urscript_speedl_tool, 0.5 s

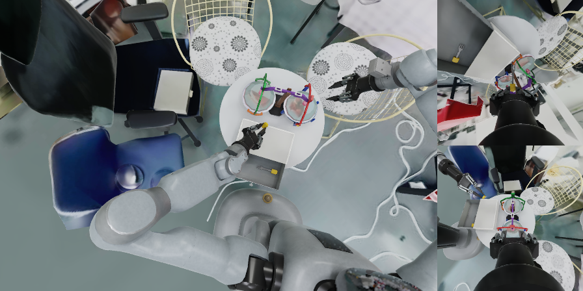R 419 871 304, -40 91 9, 25 1 97, 44. L 178 930 191, 57 58 58, -48 -34 81, 19. Camera 1141, 0 99 12, 100 0 0

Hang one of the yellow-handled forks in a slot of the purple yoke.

speedl(in_tool([0.000, 0.000, 0.000, 0.00, 0.00, 0.00]), a=5) # right
rq_move(142) # right
speedl(in_tool([-0.085, 0.085, 0.041, -0.44, -0.39, -0.38]), a=5) # left
rq_move(255) # left
